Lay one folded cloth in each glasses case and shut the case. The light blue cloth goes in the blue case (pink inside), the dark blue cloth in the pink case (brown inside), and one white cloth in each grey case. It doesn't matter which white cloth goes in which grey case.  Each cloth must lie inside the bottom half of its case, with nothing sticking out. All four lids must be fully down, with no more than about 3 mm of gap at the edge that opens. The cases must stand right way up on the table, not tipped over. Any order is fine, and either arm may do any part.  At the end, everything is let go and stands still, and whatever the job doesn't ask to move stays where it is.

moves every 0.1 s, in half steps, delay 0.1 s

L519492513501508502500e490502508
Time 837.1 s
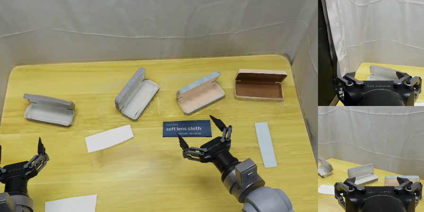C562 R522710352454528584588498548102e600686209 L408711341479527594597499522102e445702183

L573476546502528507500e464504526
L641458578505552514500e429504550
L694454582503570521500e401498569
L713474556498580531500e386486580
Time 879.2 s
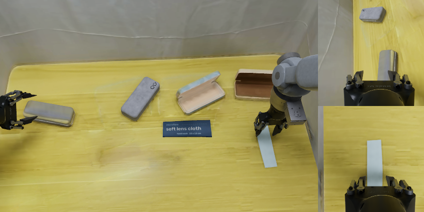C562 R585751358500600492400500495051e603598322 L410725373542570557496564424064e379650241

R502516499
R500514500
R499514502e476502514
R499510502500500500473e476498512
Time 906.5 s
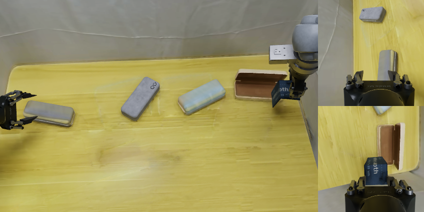C562 R600718381519597517511481598051e601577313 L410725373542570557496564424064e379650241

R517498507e528512489
R515498504502500499490e532514488
R505500503
hold
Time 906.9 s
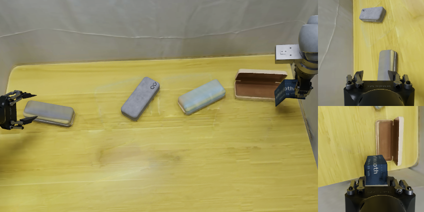C562 R604718382520596518511480597051e605579311 L410725373542570557496564424064e379650241

R496500501
hold
hold
hold
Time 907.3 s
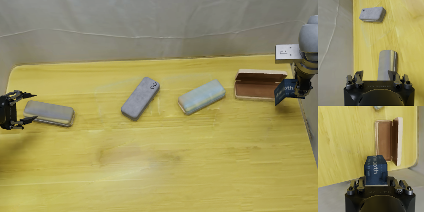C562 R603718382520596518511480597051e605579311 L410725373542570557496564424064e379650241

hold
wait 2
R473502509503500497490
R445504521506500493490
R438506517504498493490
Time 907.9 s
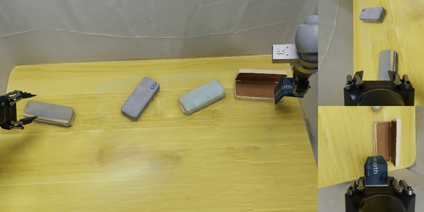C562 R598718385522595521511477597051e603579313 L410725373542570557496564424064e379650241

R440508517504498493490
R437510521506498491490
R442508518506498493490e427492533
R443514514503498495490e414492535
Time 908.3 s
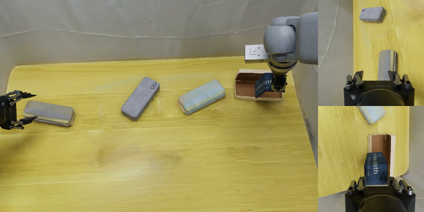C562 R586719389526593525509472596051e593580319 L410725373542570557496564424064e379650241

R447518521504498491490
R465516516502500494490
R470524513e440510524
R474534514e429514525
